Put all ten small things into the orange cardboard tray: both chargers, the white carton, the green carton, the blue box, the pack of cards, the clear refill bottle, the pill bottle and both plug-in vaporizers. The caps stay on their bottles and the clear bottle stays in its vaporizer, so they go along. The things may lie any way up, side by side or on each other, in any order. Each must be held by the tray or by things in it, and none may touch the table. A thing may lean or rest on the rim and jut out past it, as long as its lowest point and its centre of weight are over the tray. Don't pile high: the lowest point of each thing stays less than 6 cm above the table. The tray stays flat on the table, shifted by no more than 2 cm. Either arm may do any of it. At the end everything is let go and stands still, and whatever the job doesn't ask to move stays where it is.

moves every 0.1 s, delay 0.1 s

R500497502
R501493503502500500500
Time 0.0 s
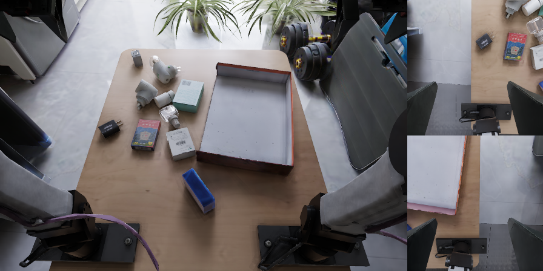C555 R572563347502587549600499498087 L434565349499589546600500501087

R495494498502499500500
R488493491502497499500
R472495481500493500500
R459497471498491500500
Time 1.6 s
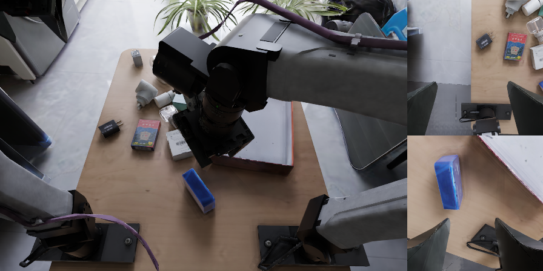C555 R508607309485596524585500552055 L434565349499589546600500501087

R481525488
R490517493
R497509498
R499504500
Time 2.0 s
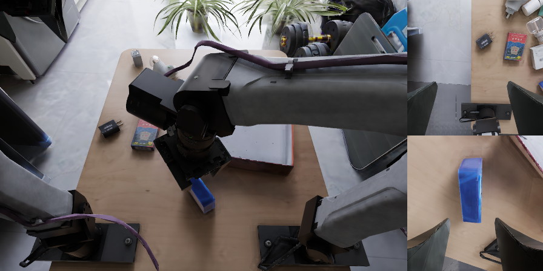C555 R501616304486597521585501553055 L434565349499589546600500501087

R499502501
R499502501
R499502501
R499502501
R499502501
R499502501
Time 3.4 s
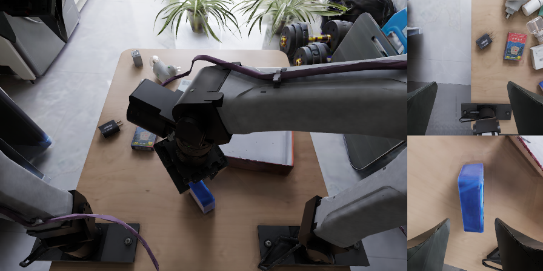C555 R501622304488597522585499552055 L434565349499589546600500501087

R503523500
R503518500
R502511501
R502507501
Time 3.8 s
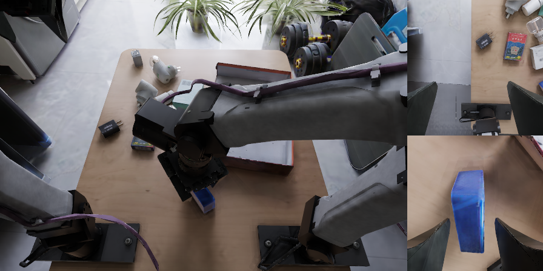C555 R501629304489597522585498552055 L434565349499589546600500501087

R501503501500499500460
R501501501500499500460
R501500501500499500463
R501500501499499500471
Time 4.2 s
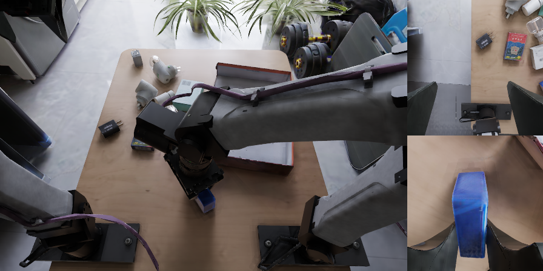C555 R501630304489597522585498552029 L434565349499589546600500501087

R501500501499499500471
R501500501499500500471
R495481503501500503490
R489462506502499506490
R488442507503499508490
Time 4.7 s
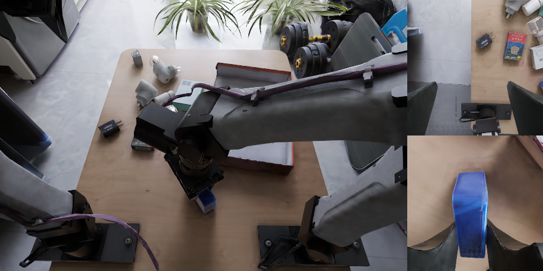C555 R503629303492598521585496552029 L434565349499589546600500501087

R484427509504499510490
R491432512504501509490
R497442517503502508490
R513461531503505506490
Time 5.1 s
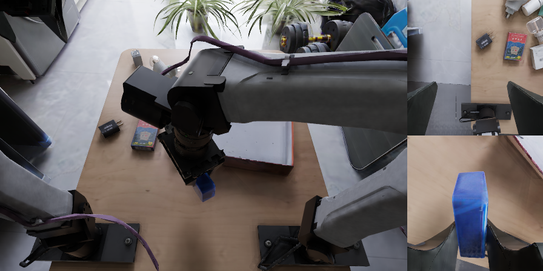C555 R501610305488597523586499551029 L434565349499589546600500501087

R524472546503507505490
R535483558501508503490
R539490563500507502490
R541491565500506502490
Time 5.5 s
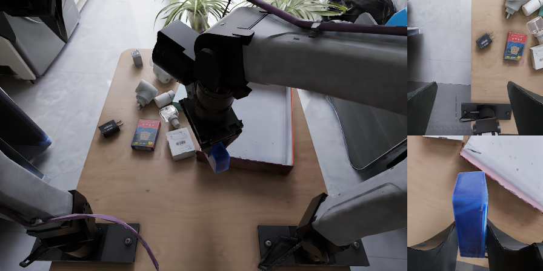C555 R513607323493596526593498536029 L434565349499589546600500501087

R541492566500505503490
R540491567501505504490
R540490568502505504490
R540490568502505504490
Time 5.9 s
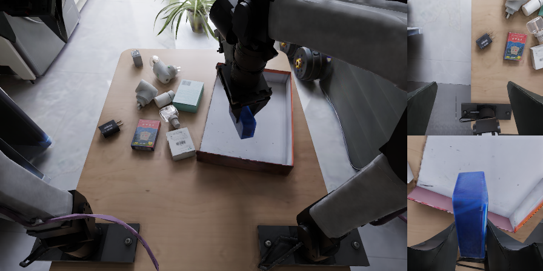C555 R528608342497597525597497523029 L434565349499589546600500501087

R541490569503506504490
R542492569503507504490
R543494568503507503490
R541508563502507503490
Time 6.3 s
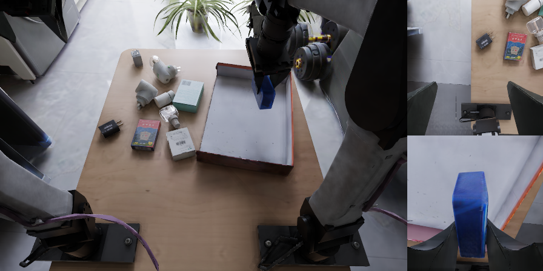C555 R545608368501597526600497508029 L434565349499589546600500501087

R539520559502507503490
R530536541500505503490
R522545527499503503490
R511538512499500503490
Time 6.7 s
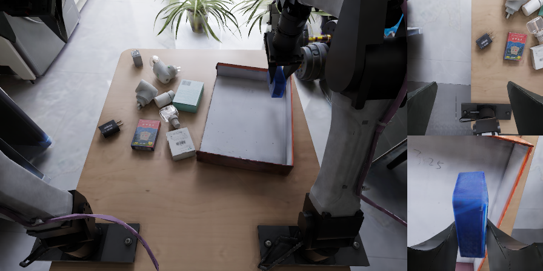C555 R556621383504597525600497499029 L434565349499589546600500501087

R505532502498499504490
R503522498498498504490
R502514499499498503490
R503507499499499503490
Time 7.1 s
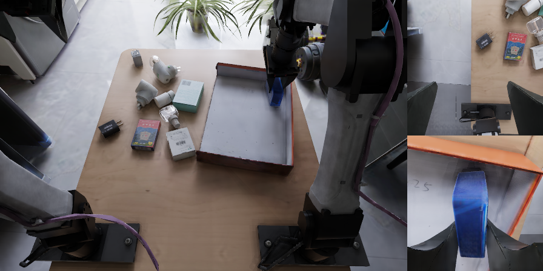C555 R557629384503597524600497499029 L434565349499589546600500501087

R503505499499499503490
R503505499499499503490
R503505499499499503490
R503505499499499503490
R503505499499499503490
R503505499
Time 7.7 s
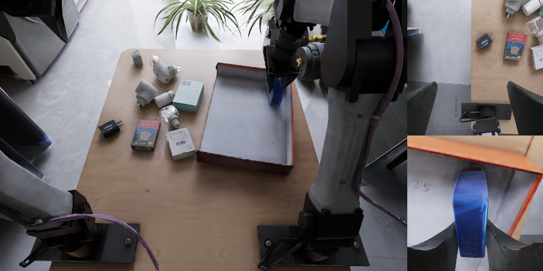C555 R557629384502597524600498499029 L434565349499589546600500501087

R503505499
R503505499
R503502498500499502516 L500501499
R503498498501499502516 L501501497
R503495499502499502514 L505515497
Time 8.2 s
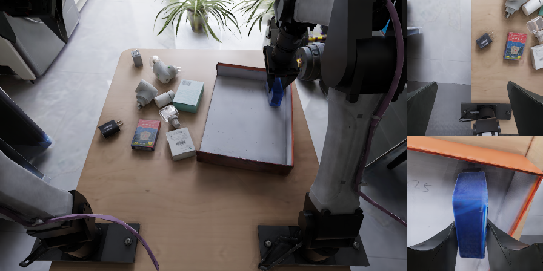C555 R557631383502597524600498499043 L434566349499589545600500501087

R502488503503499502500 L509526497501502500500
R502474508505499502500 L519542496
R501461511507499502500 L526549495501502500500
R501441512508499502500 L536555493500502499500
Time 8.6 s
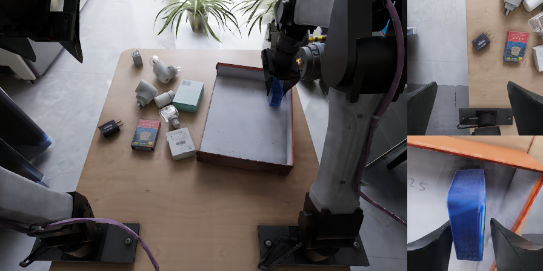C555 R557630382502598522600498499044 L439581349501590544600500497087

R501426513509499502500 L542557494499502499500
R509417506510499502500 L546560495497501499492
R516414499512500502500 L546562496495500500492
R531428481511500502500 L540561496497499500495
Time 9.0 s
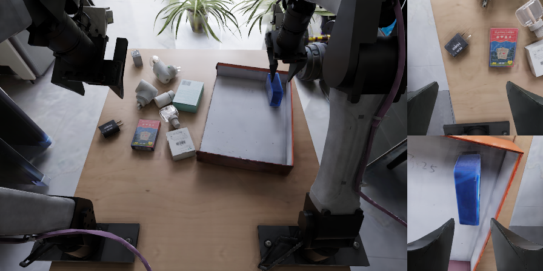C555 R558615382502598522600498499044 L453601347505591540599500489082

R543442467510500502500 L534560498497498500500
R552460454509499502500 L525553497497497500500
R554475448508497501500 L519544499498497500500
R553485451509496501500 L511530500500497500500
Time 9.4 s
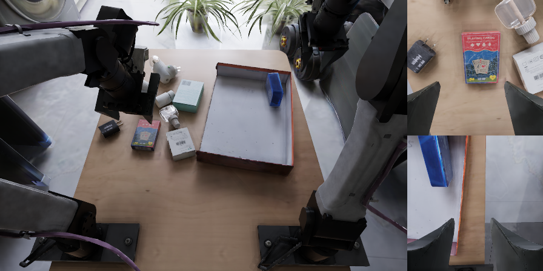C555 R576600369503595530600499494044 L465623346506593537599499487080

R551488454509494501500 L506520500500497500500
R549489456509494501500 L503509500
R548489458510493501500 L502503501
R537489468510492501500 L502500502
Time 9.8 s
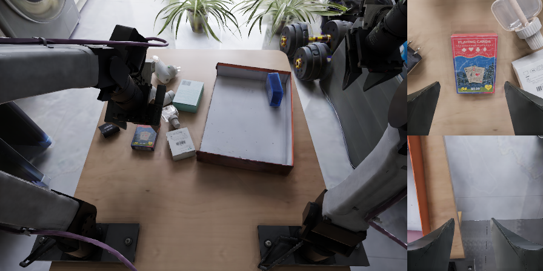C555 R596600352503594534600500491044 L466627345505593536599499488080

R528489476509492500500 L502500503
R513490489508491500500 L502500503
R504491495507493500500 L502500503
R498491499506494500500 L502500503
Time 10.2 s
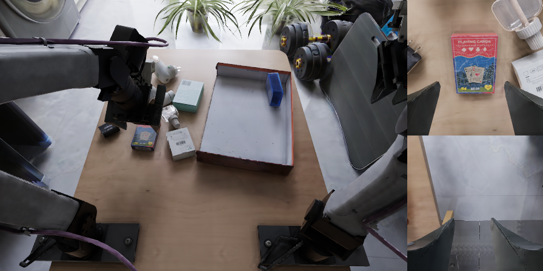C555 R604600346501593538600501495044 L466627345505593536599499489080

R497489500505496500500 L502500503
R498488500505497500500
R498488500505498500500
R498488500505498500500
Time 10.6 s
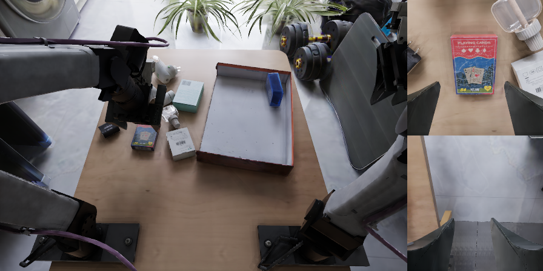C555 R603601346500592538600501497044 L467627346505593537599499489080

R498488500505499500500
R499488500505499500500
R498488500505499500500
R498488500505499500500
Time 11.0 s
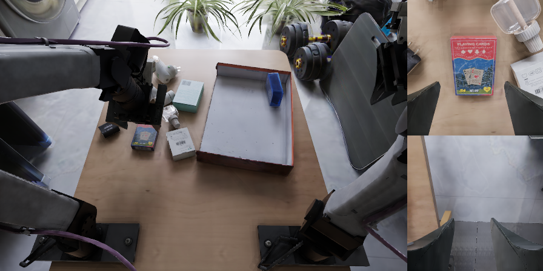C555 R603601346500592538600501497044 L467628346504593537599499490080

R498488500505499500500
R498488500505499500500
R498488500505499500500
R498490500504499499500
R499494501
R500498501
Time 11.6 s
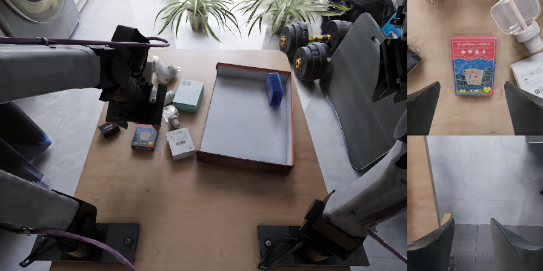C555 R603598346500591542600501497044 L467628346504593537599499490080

hold
hold
L500510500499500501500
L500521500
L499527497497500501500
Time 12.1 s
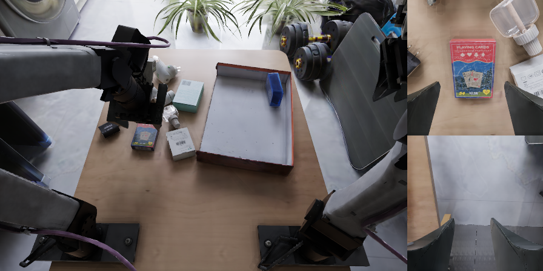C555 R603598346500591542600501498044 L467630348505592539599499489080

L497527495496499501500
L498521497
L498517498
L498512497
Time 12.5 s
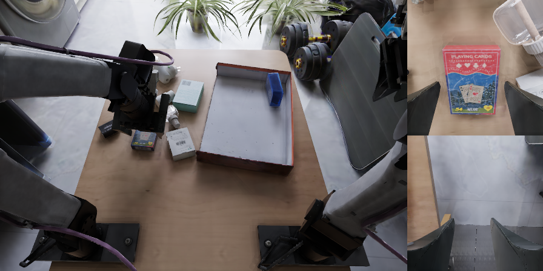C555 R603598346500591542600501498044 L467638347504593536599500490080

L498509497
L498507496499500501460
L497507494498500501460
L496507493497500502460
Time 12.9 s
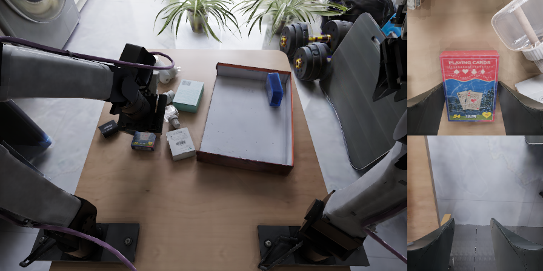C555 R603598346500591542600501498044 L468638348505592538599499490059

L496506493497500501460
L496506493497500501460
L496506493497500501460
L498485500500500500490
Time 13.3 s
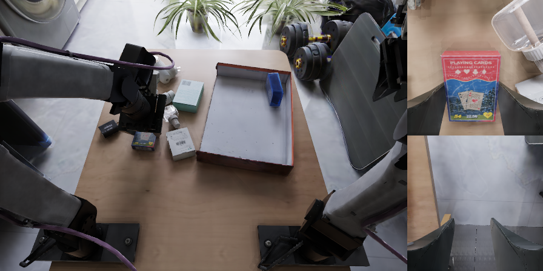C555 R603598346500591542600501498044 L468638348505592538599499490059

L501464507504500499490
L502444509505500499490
L505427516509500497490
L518427517511501496490
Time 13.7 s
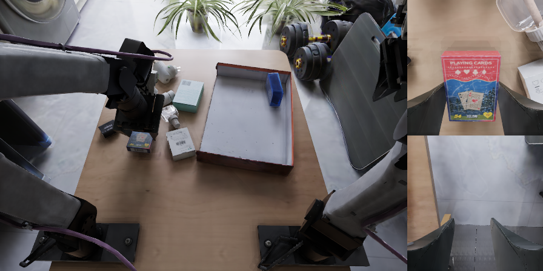C555 R603598346500591542600501498044 L467629345503595532599501490059

L529437512510501496490
L549460503506501497490
L562476499504500498490
L573485497504499498490
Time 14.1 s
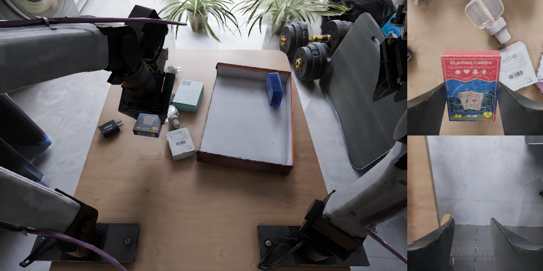C555 R603598346500591542600501498044 L477618345505593536599500484059

L575490495503497498490
L575488495504495497490
L574486497505494496490
L562487499505494496490
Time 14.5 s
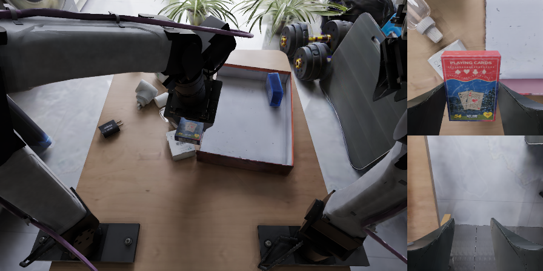C555 R603598346500591542600501498044 L505618339506594535598502479059

L551489501504494496490
L527507501503494499490
L511525501502495500490
L502536502501496500490
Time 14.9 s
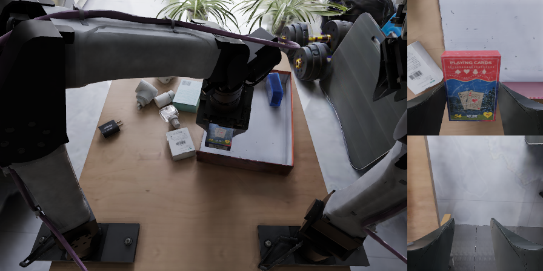C555 R603598346500591542600501498044 L518622338506593537598500482059

L495543499500498502490
L495538499
L496530499
L498519500
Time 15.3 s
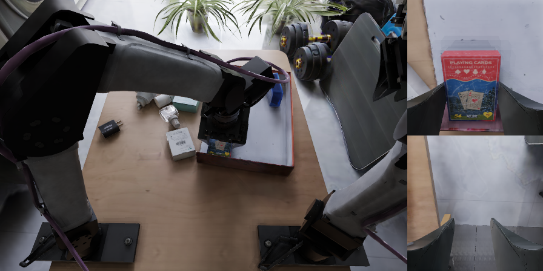C555 R603598346500591542600501498044 L517636337505593536599502483059

L499512501
L499508501
L498507501
L497507500
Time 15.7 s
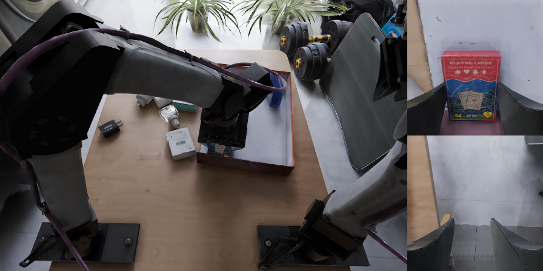C555 R603598346500591542600501498044 L517637337505593537599501483059

L497507500
L497507500
L497507500
L497507500
L497507500
L499502499501499501514
L501497498501499500514
L502494499502499499513
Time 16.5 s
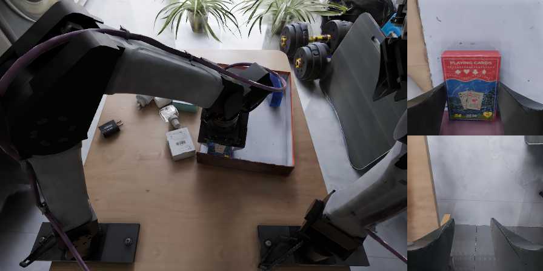C555 R603598346500591542600501498044 L517637337505593537599501484071

L504491499
L505478503502499497500
L508465506503499496500
L509450508504499495500
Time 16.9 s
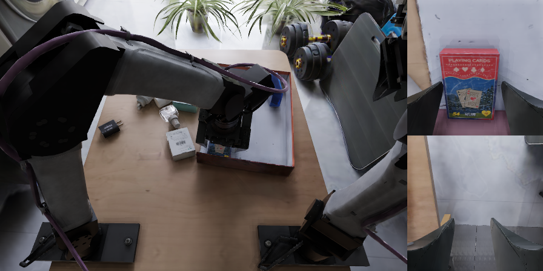C555 R603598346500591542600501498044 L516637336502594535599504484072

L512437512506499493500
L499441519507493492500
L486453527507486492500
L459473532504475496500
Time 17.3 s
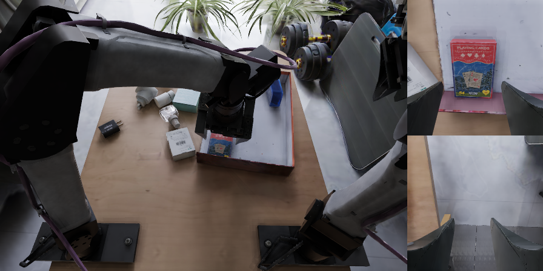C555 R603598346500591542600501498044 L515625338503593537599502488072

L440487537502467499500
L433489541503462499495
L432491539503461499495
L444490533504467499500
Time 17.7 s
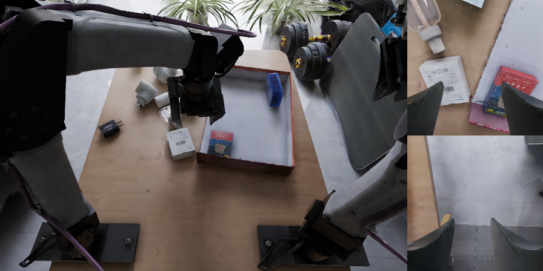C555 R603598346500591542600501498044 L495625351488593534597504525068

L454490527504472499500
L472492518504482499500
L485495512503489499500
L493495507503494499500
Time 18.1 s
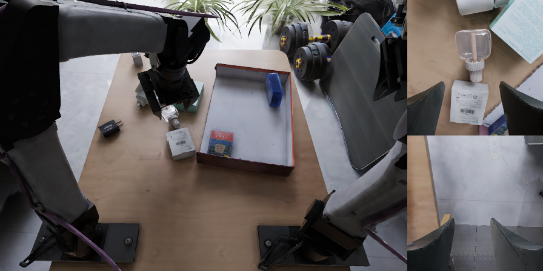C555 R603598346500591542600501498044 L484625357480593532589503546068

L495495506502497499500
L496495505502497500500
L496495505502498500500
L496495505
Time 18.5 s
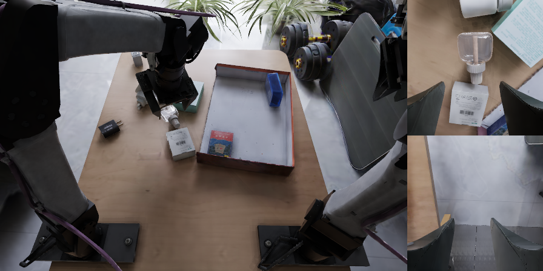C555 R603598346500591542600501498044 L484625357480593532588503548068

L496495505
L496495505
L496495505
L496495505
L497495505
L498495504
L500496503
L501496503
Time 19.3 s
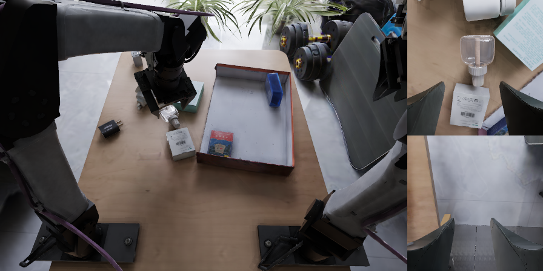C555 R603598346500591542600501498044 L483625358479592532587503549068

L501496503
L501496503
L501496503
L501496503
L501496503
L501496503
L501496502
L501496502
L501496502
L501496502
L501496502
L501496502
L501497502
L501497501
L501498501
L501498501
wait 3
L500511500
L499523501499500501500
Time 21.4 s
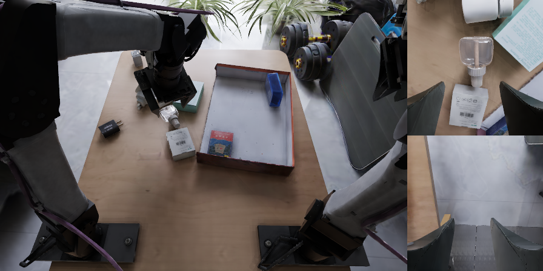C555 R603598346500591542600501498044 L484624359481592534587500549068

L496534497497500502500
L492545489493500504500
L491547486491500505500
L491543484491500505500
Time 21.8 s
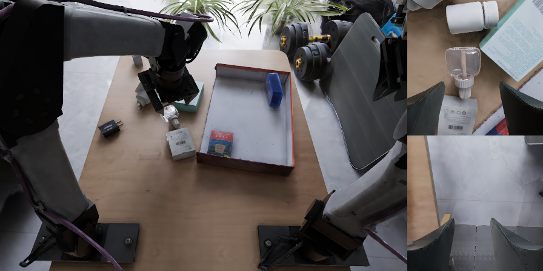C555 R603598346500591542600501498044 L485630362482591537587497549068

L492537485493500504500
L492535486493500504500
L492532485493500504500
L491529485493500504500
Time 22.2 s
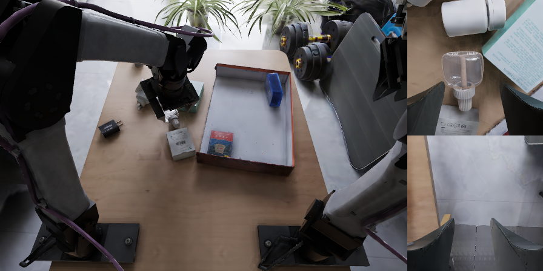C555 R603598346500591542600501498044 L485635362482591537587497549068

L491525485493500504460
L492522486493500504460
L492522486493500504460
L492521486493500504470
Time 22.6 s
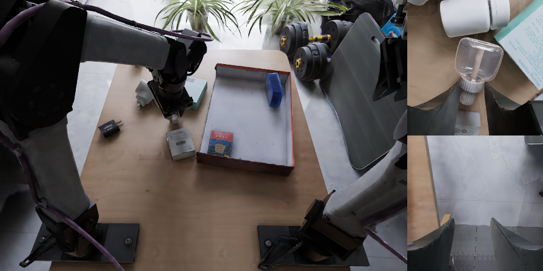C555 R603598346500591542600501498044 L485636362482591537587497549028

L492521486493500504473
L492521486493500504473
L492521486493500504473
L496494492496500502490
L499468498499500500490
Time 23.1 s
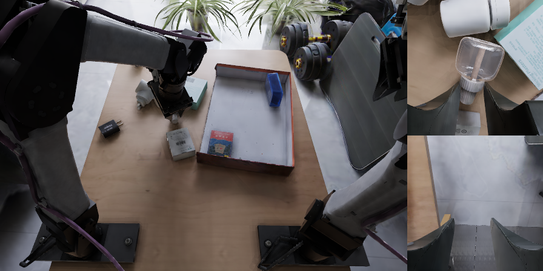C555 R603598346500591542600501498044 L485636361481591536587498549028

L502449500501501499490
L508433508506502496490
L521434510508509494490
L531445507508517494490
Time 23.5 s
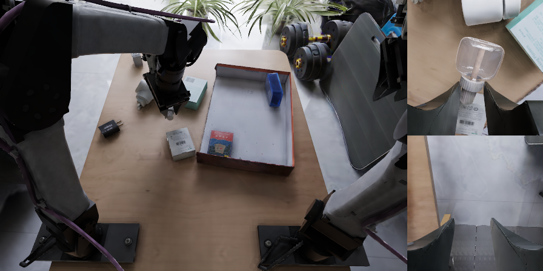C555 R603598346500591542600501498044 L484623360479592532587503549028

L545470501504530497490
L556488494500542499490
L564492493499549499490
L567495494499552500490
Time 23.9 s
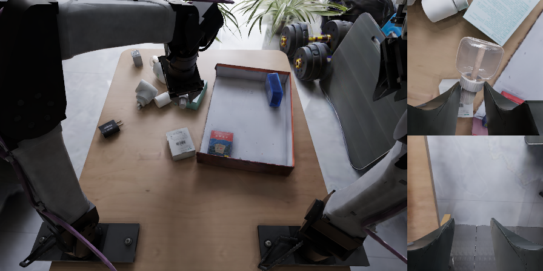C555 R603598346500591542600501498044 L497618360492592540598500518028

L567496492499554500490
L568494492500555500490
L568493492500556499490
L569492492500556498490
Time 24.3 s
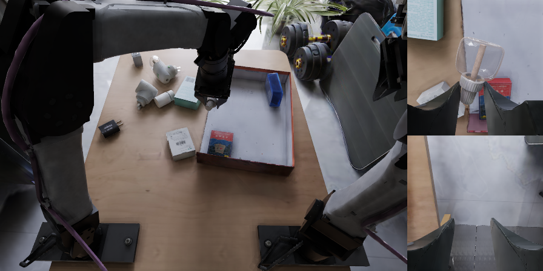C555 R603598346500591542600501498044 L516619357511592536595502467028

L570493491500557498490
L570493489500557498490
L566500487500556498490
L564507486500554497490
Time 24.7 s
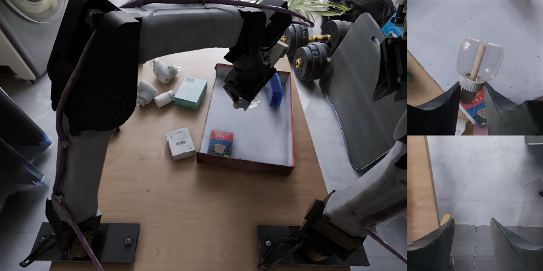C555 R603598346500591542600501498044 L536620357527593525566501425028

L549529484498545498490
L535547482497537499490
L522548485497526499490
L513543486497517499490
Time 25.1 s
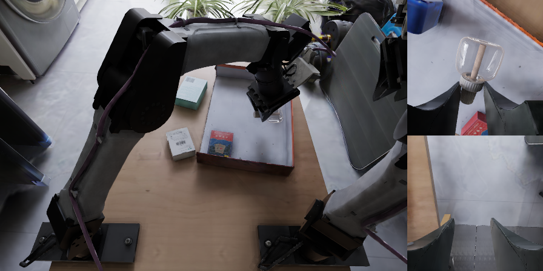C555 R603598346500591542600501498044 L546632355533593513535501406028

L507531486497511499490
L506524487497508499490
L502523484495506501490
L501523483494505502490
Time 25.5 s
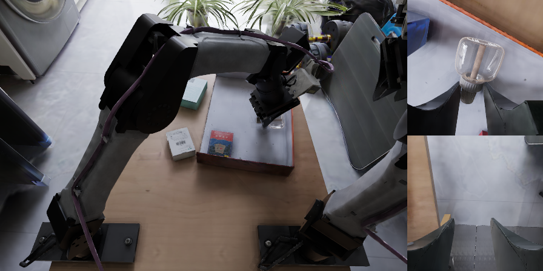C555 R603598346500591542600501498044 L548635356537592513530502405028

L500523483494505502490
L500523483494505502490
L500523483494505502490
L500523483494505502490
L500523483494505502490
L500523483494505502490
L502507490496504500534
L505491497497504499534
L505489498497504498528
